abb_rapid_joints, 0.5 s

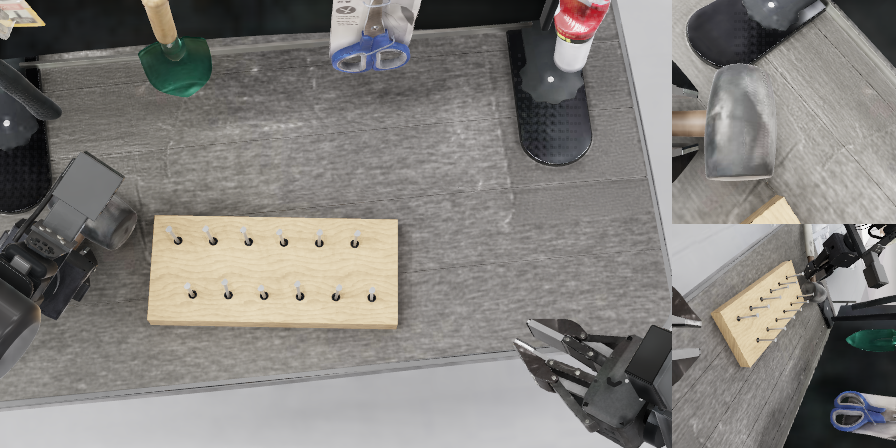R joints -18 -70 77 -104 -44 -19 -3, 333 -195 120, 59 65 -47, 74 -67 0, 18. L joints -41 39 -66 -80 46 51 10, 499 250 27, 44 -1 -90, -59 -76 -28, 35. Camera 162 7 1112, 29 -3 -96, -11 -99 0
T_ROB_R: MoveAbsJ [-17.7,-69.6,77.3,-104.0,-43.9,-19.1,-3.3], vmax, fine, tool0;
T_ROB_R: g_MoveTo 18.5;
T_ROB_L: MoveAbsJ [-40.8,39.4,-66.4,-80.3,45.6,51.3,9.9], vmax, fine, tool0;
T_ROB_L: g_MoveTo 34.9;

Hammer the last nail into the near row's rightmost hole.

T_ROB_R: g_MoveTo 19.2;
T_ROB_L: MoveAbsJ [-40.5,39.9,-66.1,-81.4,45.9,51.6,10.3], vmax, fine, tool0;
T_ROB_L: g_MoveTo 40.4;
